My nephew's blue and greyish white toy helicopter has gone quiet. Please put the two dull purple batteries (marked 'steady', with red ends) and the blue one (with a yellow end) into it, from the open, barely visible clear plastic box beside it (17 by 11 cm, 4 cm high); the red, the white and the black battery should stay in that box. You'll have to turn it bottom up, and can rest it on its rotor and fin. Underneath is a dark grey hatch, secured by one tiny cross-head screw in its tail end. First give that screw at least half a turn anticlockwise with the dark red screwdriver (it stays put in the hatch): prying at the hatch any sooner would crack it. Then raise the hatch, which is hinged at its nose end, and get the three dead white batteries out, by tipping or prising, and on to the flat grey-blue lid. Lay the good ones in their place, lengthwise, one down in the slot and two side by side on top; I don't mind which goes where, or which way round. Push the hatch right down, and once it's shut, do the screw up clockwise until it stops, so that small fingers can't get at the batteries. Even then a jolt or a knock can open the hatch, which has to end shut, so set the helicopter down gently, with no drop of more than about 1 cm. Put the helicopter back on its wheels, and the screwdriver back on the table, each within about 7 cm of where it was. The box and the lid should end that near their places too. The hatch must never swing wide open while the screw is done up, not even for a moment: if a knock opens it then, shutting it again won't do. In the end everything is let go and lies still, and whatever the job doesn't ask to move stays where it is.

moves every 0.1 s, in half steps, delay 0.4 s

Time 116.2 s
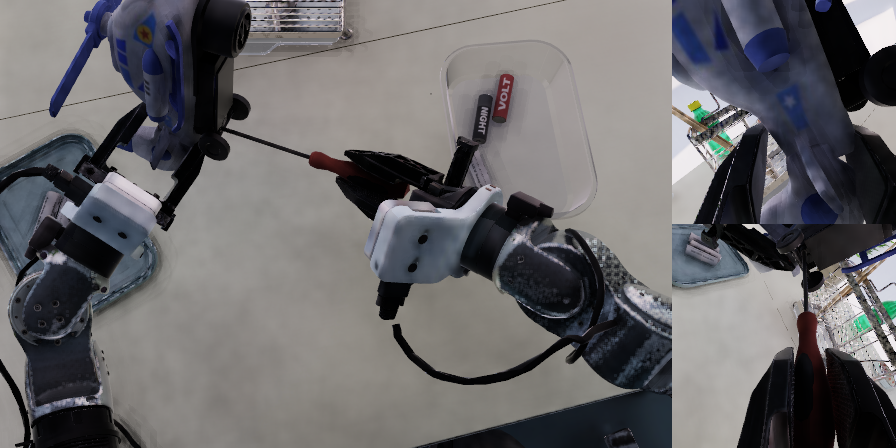C571 R502636310420524555528434570018e577634265 L472637322554483583579543457040e461643242

R494488499505498505490 L517500498502506502490
R495488497505498503490 L517500496502506502490
R495488497488496509490 L517500496502506502490
R495488497472496514490 L517500496502508502490
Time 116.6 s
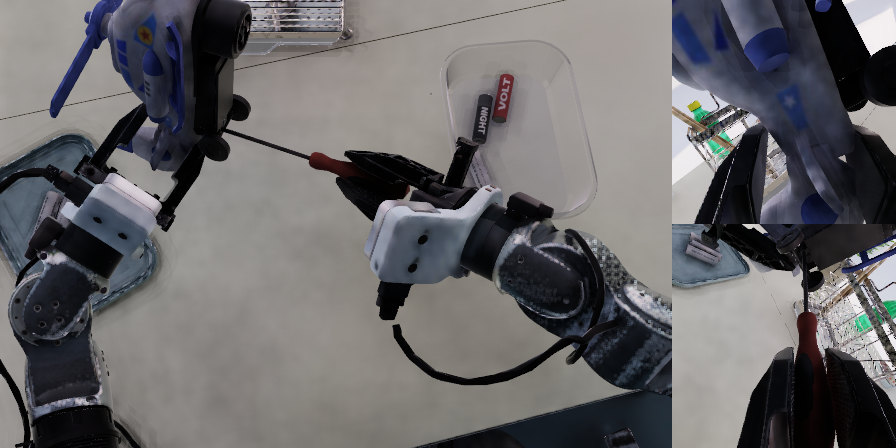C571 R502636310420525555528435570018e577634265 L472637322554483583579543457040e461643242

R494488499459496519490 L517502496500508502490
R494490499458496521490 L515502497500506502490
R494488499458496521490 L517500498502506502490
R494486501458498521490 L517500498502506502490
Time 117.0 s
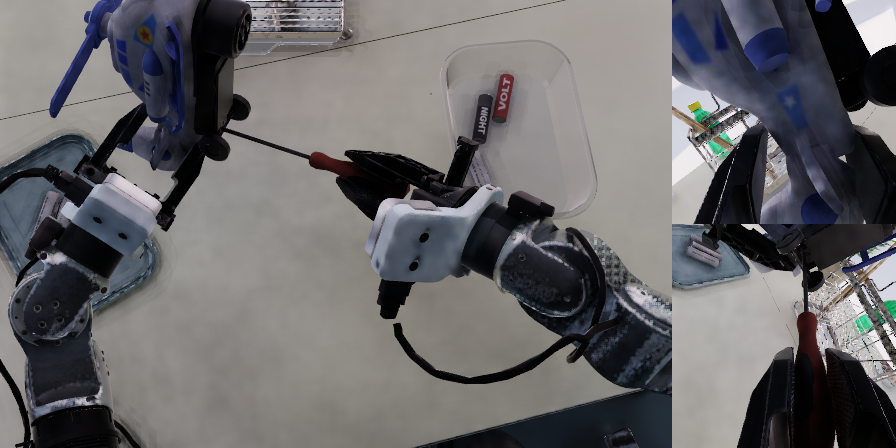C571 R502636310420525554529438573018e576634265 L472637322554483583579543457040e461643242

R494486501456498521490 L515500497502506502490
R496488501456498521490 L515500495502506502490
R496488501458496521490 L517500496502508502490
R496488501458498521490 L517500496502508502490
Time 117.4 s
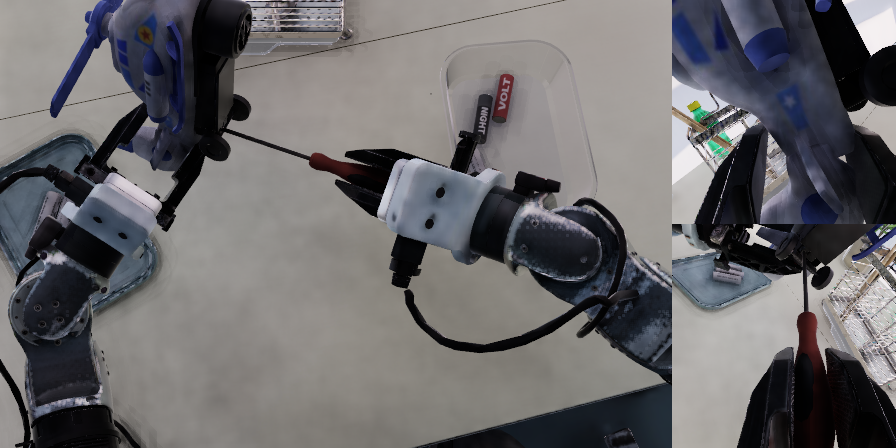C571 R501636309416531545533463587018e574636265 L472637322554483583579543457040e461643242

R496486501458498521490 L517502496502508502490
R495486503459498519490 L517502496502506502490
R495486503459498519490 L517500496502506502490
R495486505458498521490 L517500496500506502490
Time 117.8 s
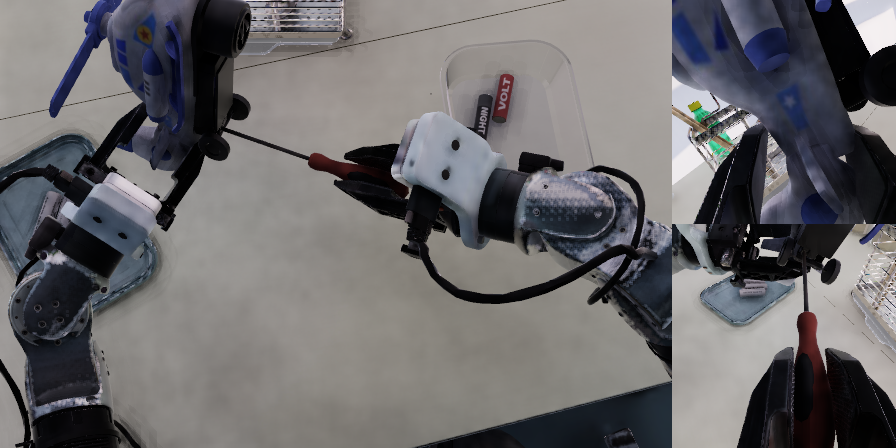C571 R501636309412534535534492594018e570636267 L472637322554483583579543457040e461643242

R497488503458498521490 L517502496500508502490
R497490503457498519490 L515502495500508502490
R495490505457500519490 L515504495501508504490
R495488505459500519490 L515500495502506502490
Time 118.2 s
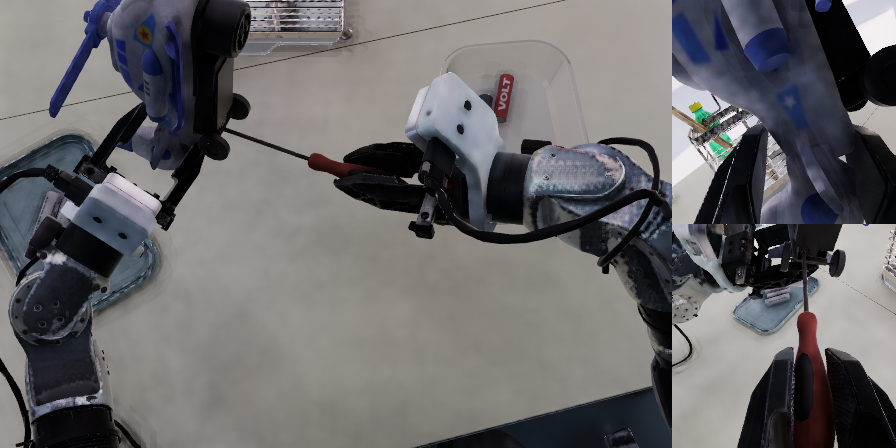C571 R501636308409533525532521592018e567637269 L472636322554483583579543458040e461643242

R495488505459500519490 L515500495502506502490
R497488505459500519490e497488514 L515498495502506502490
R497490505459500519490e501486513 L515500495501506504490
R495490505459500519490 L515500495501506504490
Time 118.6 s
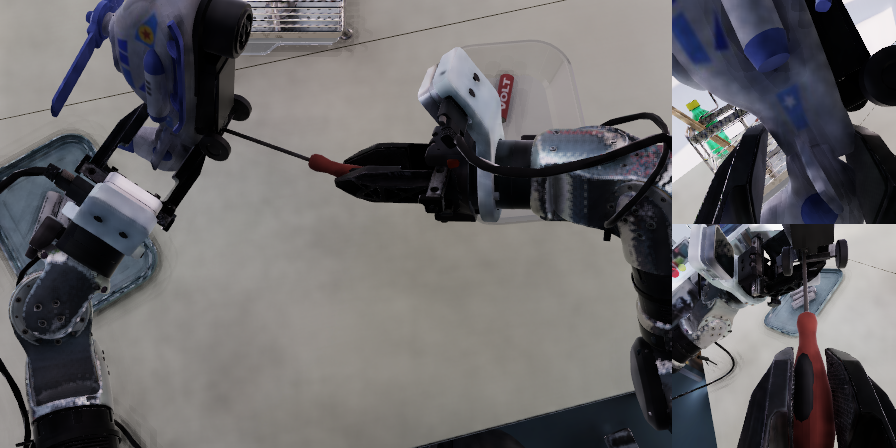C571 R501636308406530514528549582018e564636271 L472637322554484583579543457040e461643242

R492490506459500519490 L513500495502506502490
R494490507457500519490 L513498495503506503490
R494490507457500519490 L513498495503506503490
R494490507457500519490e501486513 L515498495503506503490
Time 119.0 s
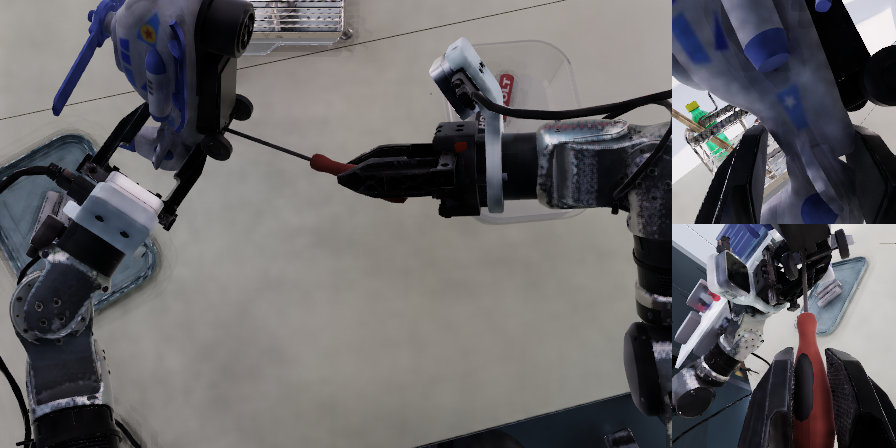C571 R501635307403523507521572566018e562635273 L473637322554484583579543457040e461643242

R494490507459500519490e508484512 L515496495503506503490
R494490507457500519490 L515494495503506503490
R490490506457500519490 L513494495503506503490
R493490505457500519490 L513494495503506503490
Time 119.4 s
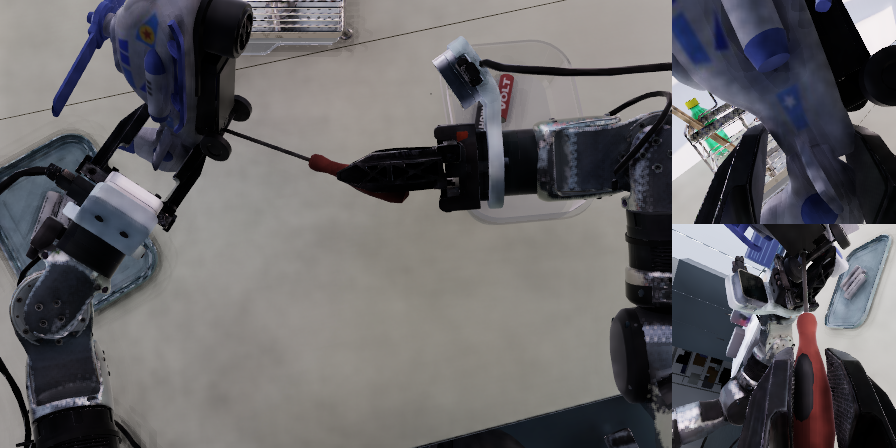C571 R501635307401515500513589543018e560634275 L472637322554484583579543457040e461643242

R506490501472500514490 L515492495505506503490
R517492498488500509490e523496497 L515492495505506503490
R517492498e530494495 L513494497506506501490
R515494497 L506494499
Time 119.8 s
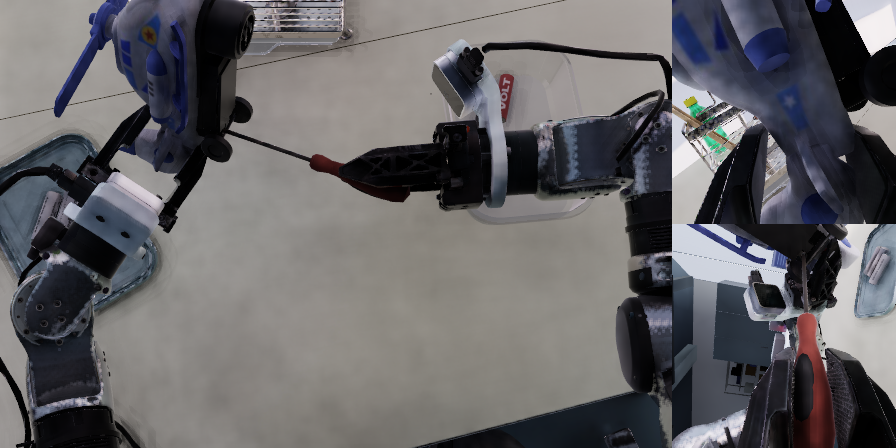C571 R501635307400505497505598518018e561632276 L472638322554485583579543456040e461643242

R511492498 L498494502
R515492497 L495494503
R517492498 L493494503
R517492496 L491496504
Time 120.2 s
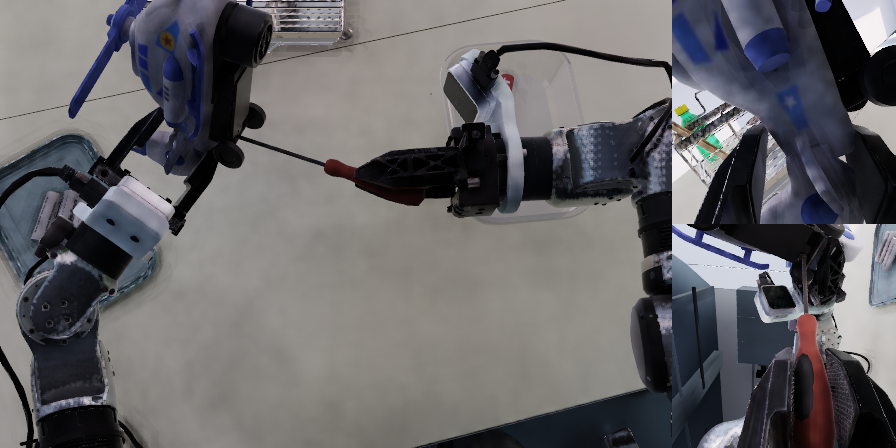C571 R504635306400501496501600508018e563632276 L475638321558485580576545454040e461643242

R517494496 L491498504
R513492495 L491500502
R507492495e519494496 L493502503
R505494495e517494498 L496502501
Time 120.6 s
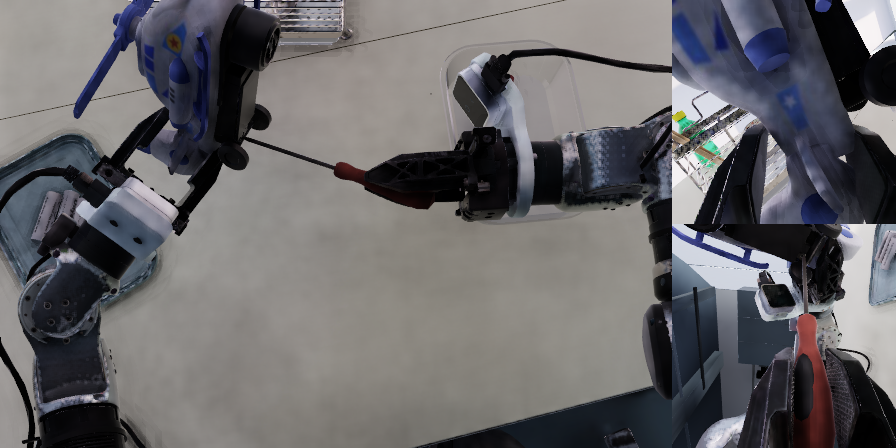C571 R506635306400501497500600509018e565632275 L476637321559484579576546453040e461643242

R501494494 L496504501
R497492493
R499494496
R501494496
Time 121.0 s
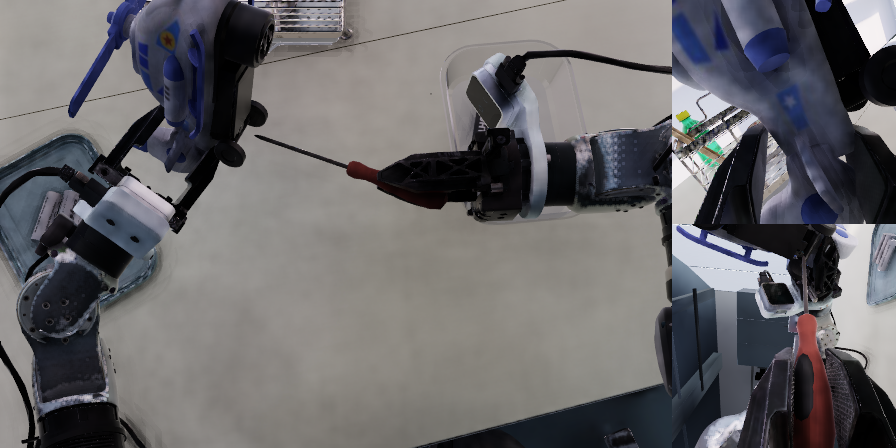C571 R508635306400501498501600509018e567632274 L475637321558483580577545454040e461643242

R500494498
hold
hold
hold
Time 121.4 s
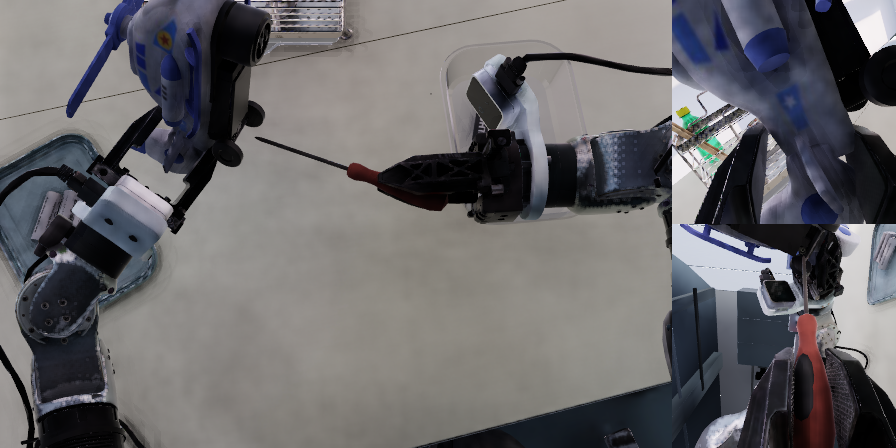C571 R508635306400500497500600509018e568631274 L475637322557484580577544454040e461643242

hold
R525504489507502497490
R548510478512502494490
R550516470525504489490
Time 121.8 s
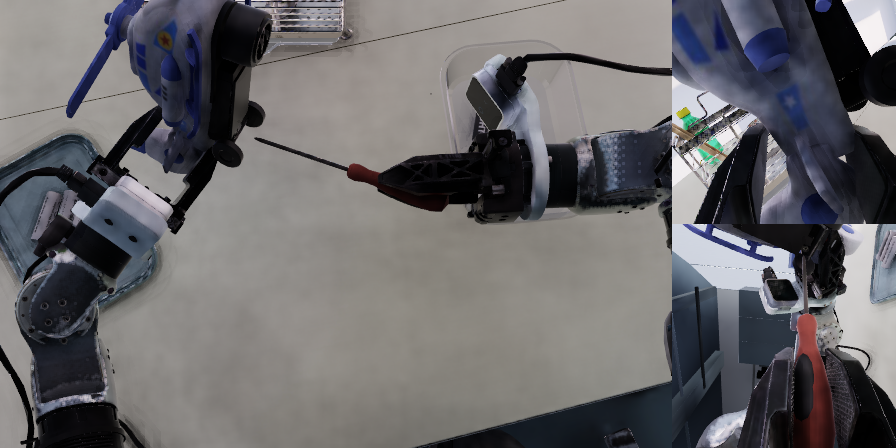C571 R508634305400500497499600509018e568631274 L475637321558484580577545454040e461643242

R536520469537502484490
R525524471543504481490e548502453 L507504497500496516490
R524524475546504480490e548496453 L512506494503492533490
R520526474545504482490 L519512490504488546490
R516524473545502484490 L521516490503488548490
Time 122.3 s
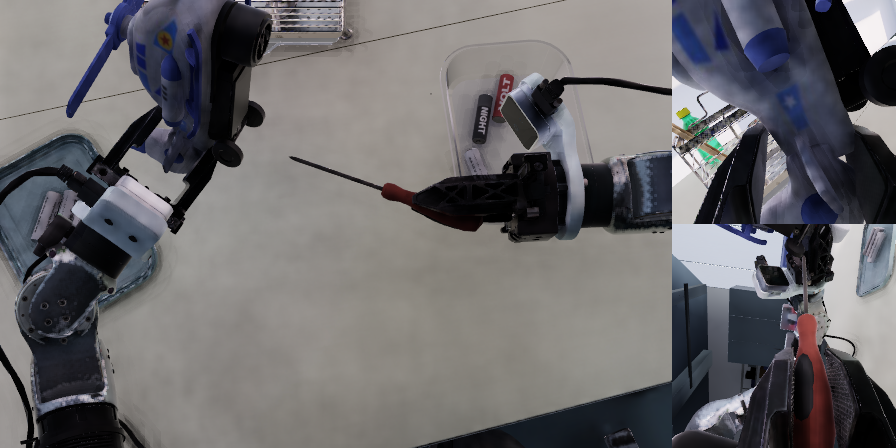C571 R515637301400504498504599517018e574632269 L475637321558484580577545454040e461643242

R519524478546506480490 L519516490503488548490
R521520482548506480490 L516514491503488548490
R518520484548506480490 L514516491504486546490
R518520486548506478490 L512514492504486546490
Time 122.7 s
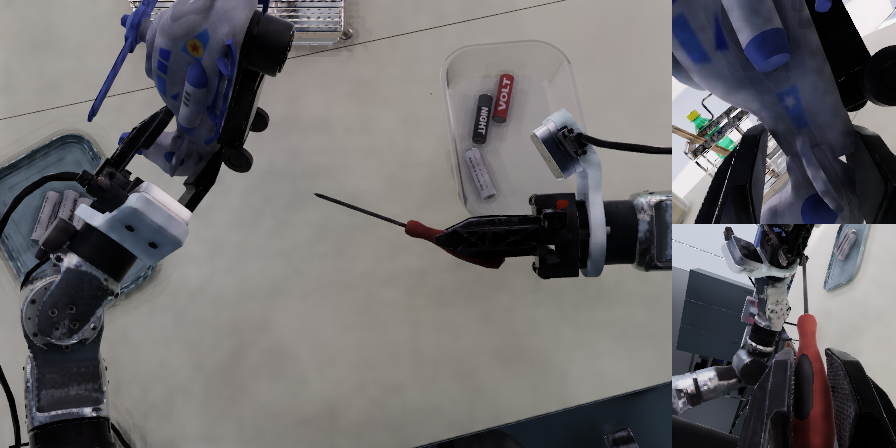C571 R519642296401515502515591540018e581633260 L476638320556492583569559459040e459643239

R516520485546506478490 L512514492504484546490
R516522485546504478490 L510514492505484548490
R513526487547504476490 L510516490505484548490
R511530486547504476490 L509516490505484548490
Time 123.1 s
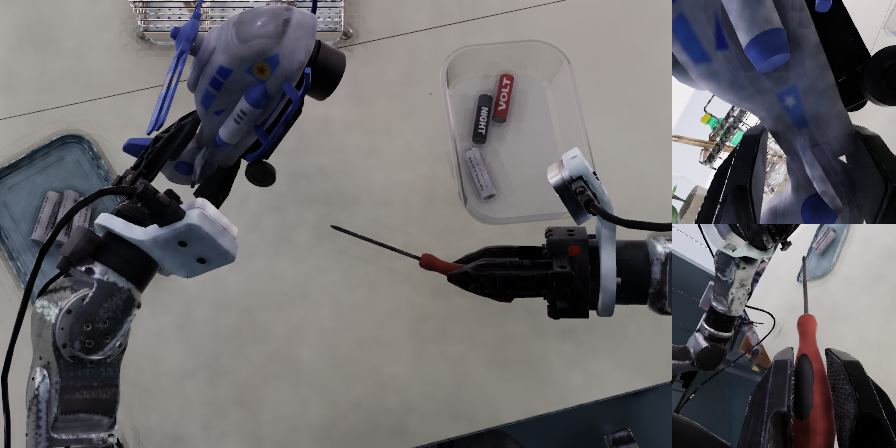C571 R522646291403524509525576560018e586633251 L479640319551505586553577465040e458644234

R507534485547504476490 L508518492506484546490
R506540485547504476490 L508520492506484546490
R501544486547504476490 L508524492506484546490
R501548486545504475490 L509524490506484546490
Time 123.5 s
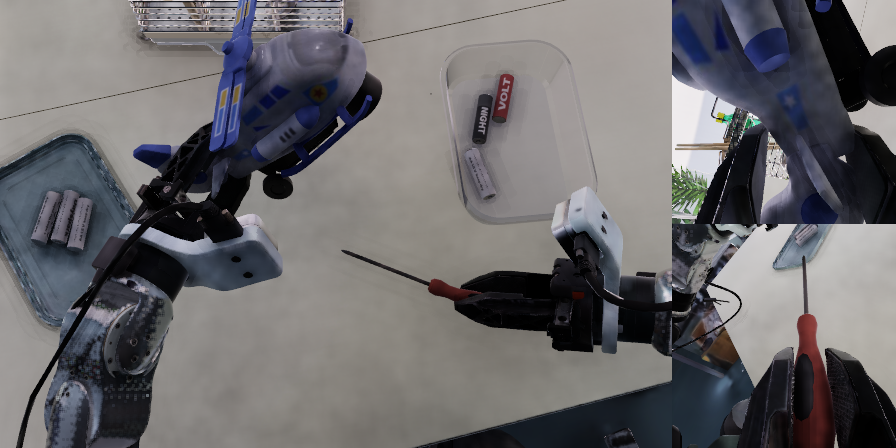C571 R524650287407532518534555576018e588633242 L482641317542515589531590470040e458644232

R500552484545502475490 L509526490506484546490
R498558481543500475490 L509524490508484547490
R499560485533500481490 L509526490508484547490
R501564488520500486490 L509526490508482547490
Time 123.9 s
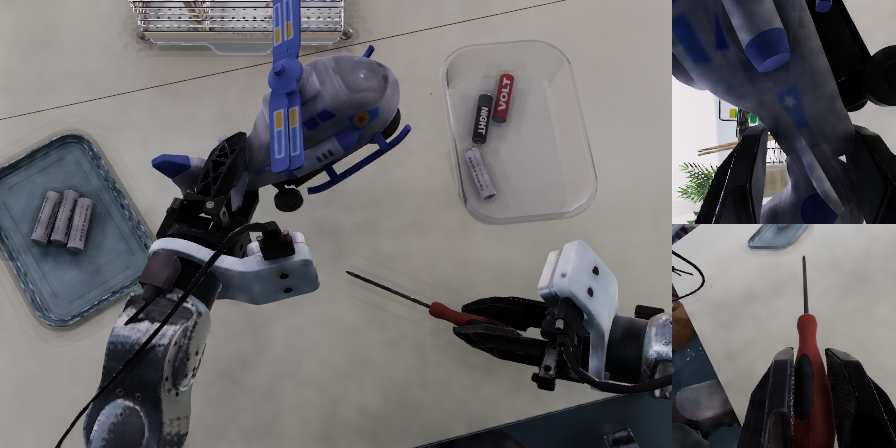C571 R525657284412538529541530586018e587633233 L484645316530523593507596474040e460645230

R502546490508500492490 L504516493507488532490
R502540490 L502522492506488528490
R503534495 L500528492505490524490
R503536495 L502532492505488524490
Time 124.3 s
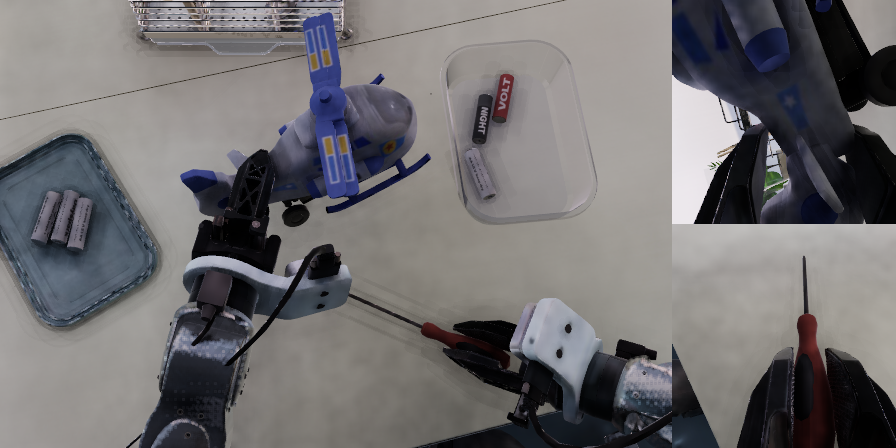C571 R524665282417540538543506590018e585634227 L486649314517526595482595477040e462647229

R504526493 L501524494505492515490
R502516490 L501518496505494507490
R502510490 L499516496503496503490
R502508490 L499514496e498500498
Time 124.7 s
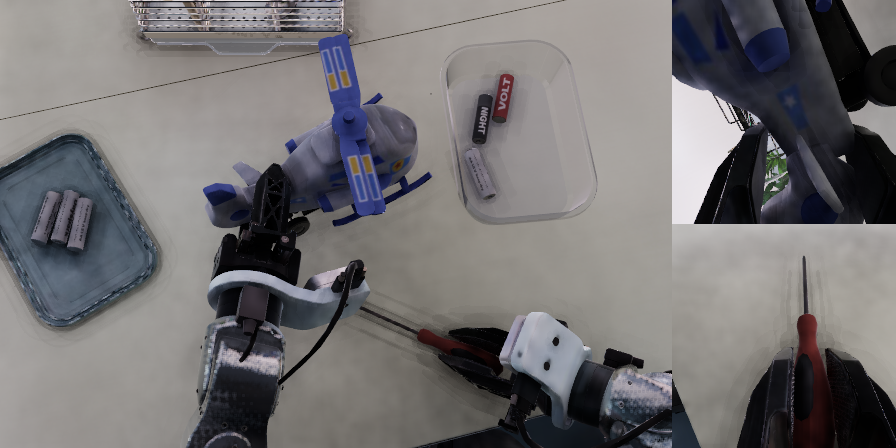C571 R524671282417540539544503590018e584636227 L487654313508527596466591477040e465648228

R502508490 L499514496e496498499
R502506492 L501516496
R501504496 L500510498
hold
